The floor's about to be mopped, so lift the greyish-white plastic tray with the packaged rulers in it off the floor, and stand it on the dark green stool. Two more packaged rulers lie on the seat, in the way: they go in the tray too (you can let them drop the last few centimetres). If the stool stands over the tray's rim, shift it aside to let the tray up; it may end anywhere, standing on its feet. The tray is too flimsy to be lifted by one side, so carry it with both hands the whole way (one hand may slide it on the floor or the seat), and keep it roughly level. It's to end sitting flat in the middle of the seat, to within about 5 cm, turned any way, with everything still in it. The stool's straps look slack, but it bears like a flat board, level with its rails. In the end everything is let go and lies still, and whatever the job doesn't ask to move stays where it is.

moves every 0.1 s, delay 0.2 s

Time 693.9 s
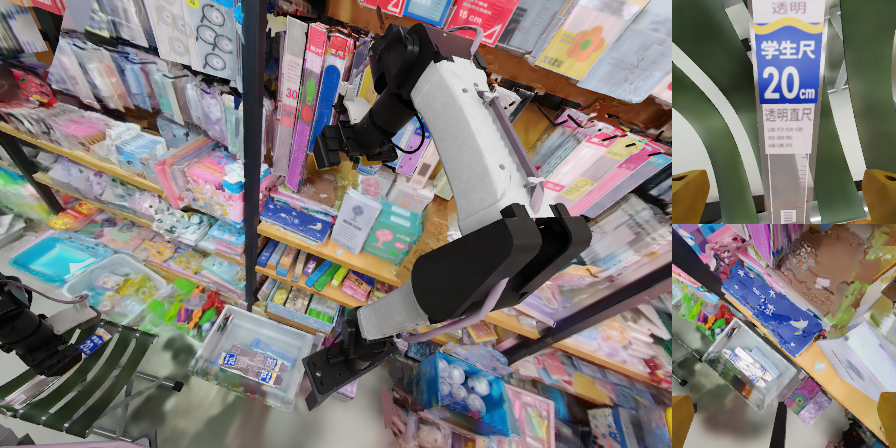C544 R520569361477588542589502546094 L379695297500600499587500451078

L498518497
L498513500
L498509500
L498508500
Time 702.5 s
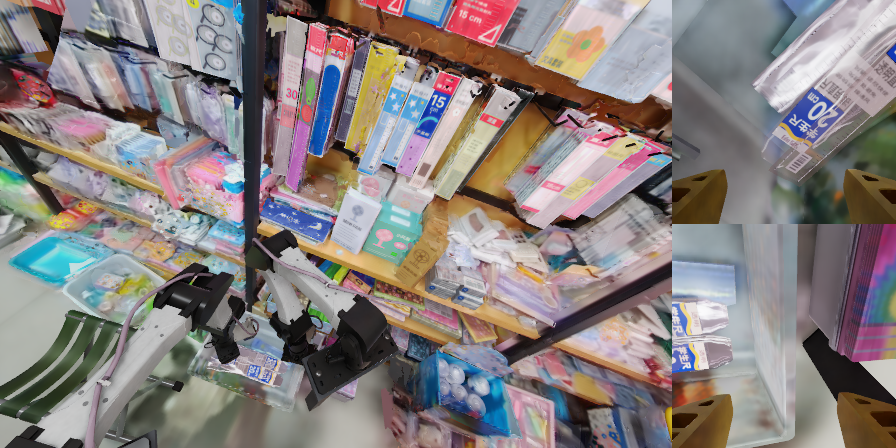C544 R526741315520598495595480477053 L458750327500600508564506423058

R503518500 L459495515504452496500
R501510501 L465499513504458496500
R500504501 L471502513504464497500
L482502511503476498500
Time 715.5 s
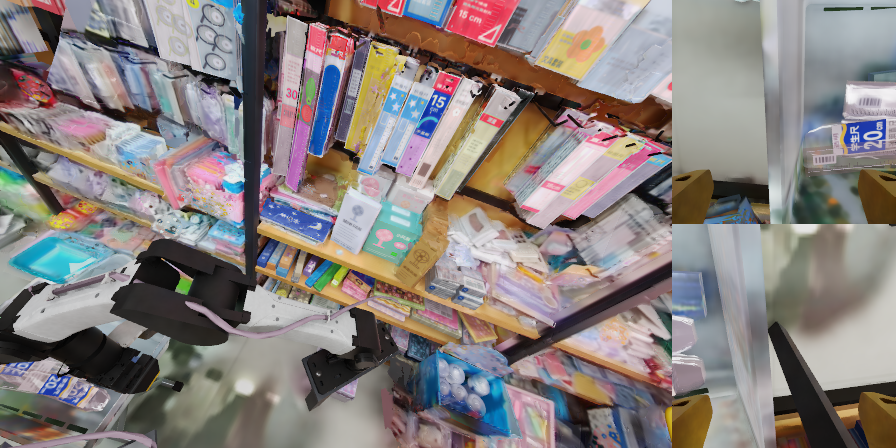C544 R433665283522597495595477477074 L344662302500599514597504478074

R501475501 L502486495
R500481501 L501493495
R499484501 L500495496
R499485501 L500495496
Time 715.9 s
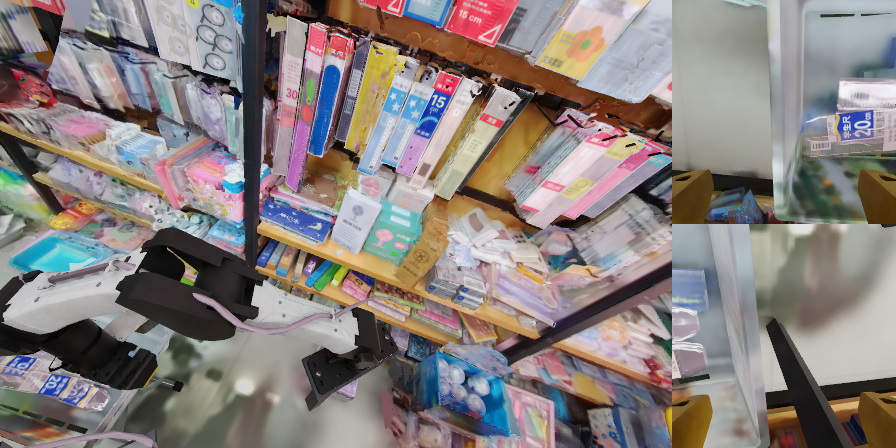C544 R434660283522597495595477477074 L345657302499599515597504478074

R499484501 L499495497
R499484501 L498495497
R498486500 L498497498
R498491500 L499498499
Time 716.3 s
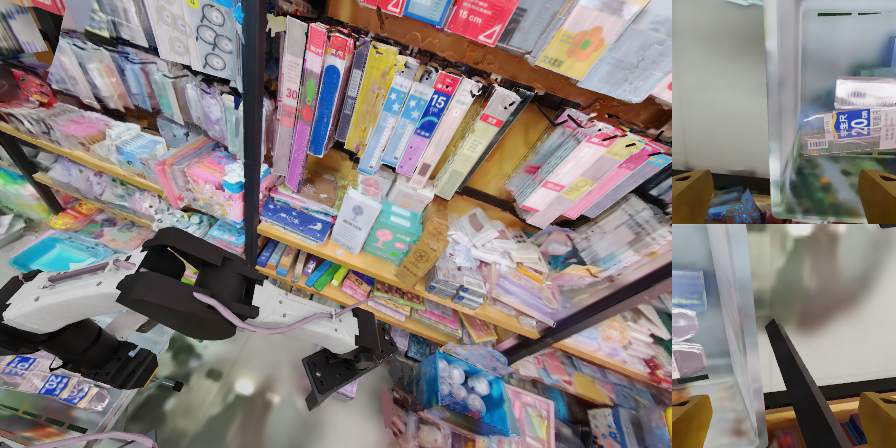C544 R434659283522598495595478477074 L345656301499599514598504479074

R501498499
R502501499
R501502499
hold
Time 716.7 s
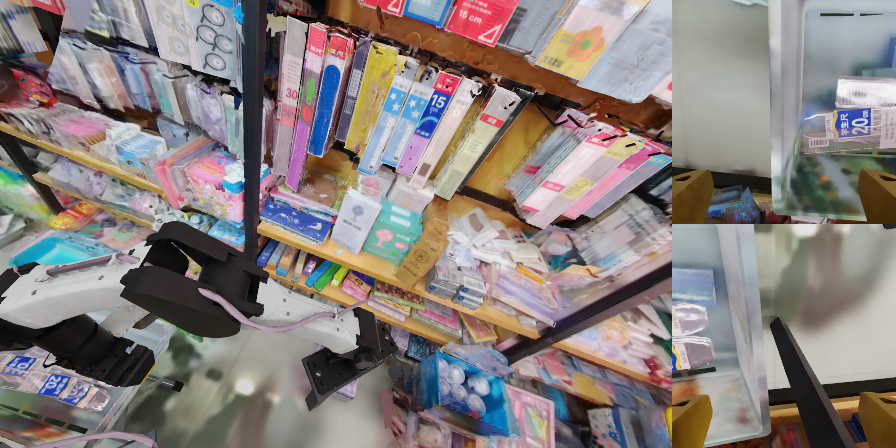C544 R434656284520598496595479477074 L345656301499599515598504480074

hold
hold
hold
hold
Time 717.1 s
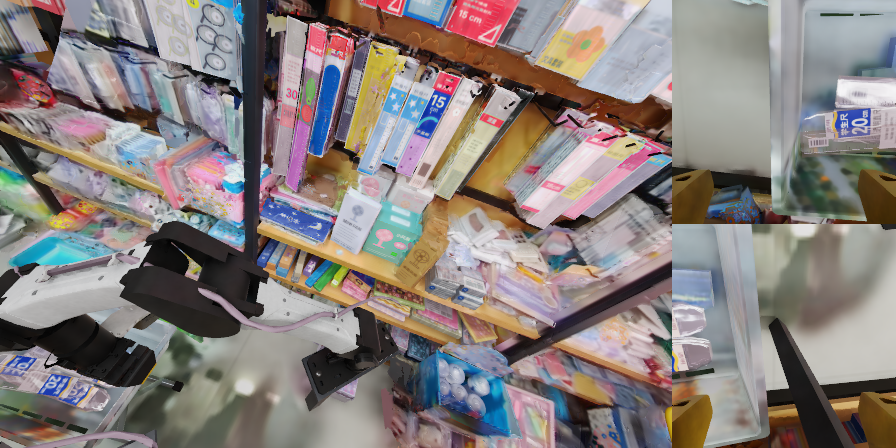C544 R434656284520598496595479477074 L345656301499599515598504480074

hold
hold
hold
hold
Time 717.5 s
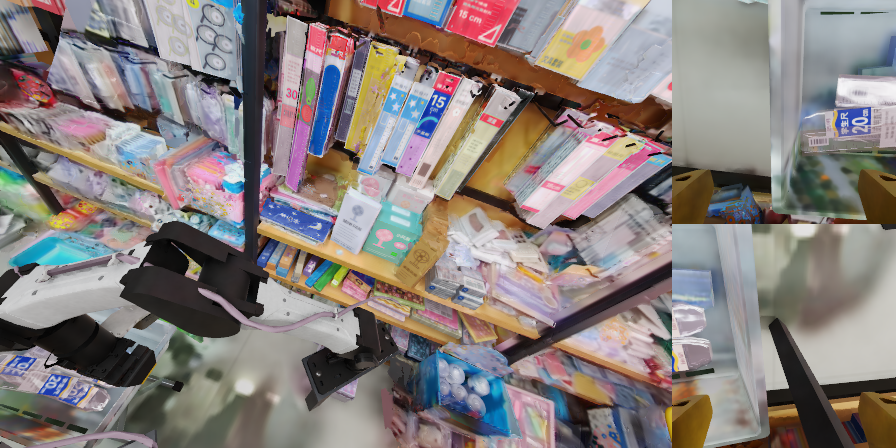C544 R434656284520598496595479477074 L345656301499599514598504480074

hold
hold
hold
hold
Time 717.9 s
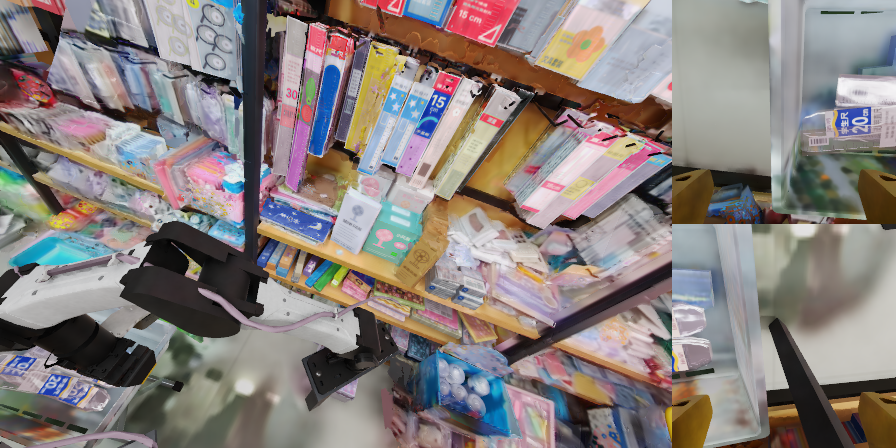C544 R434656284520598496595479477074 L345656301499599514598504480074

done
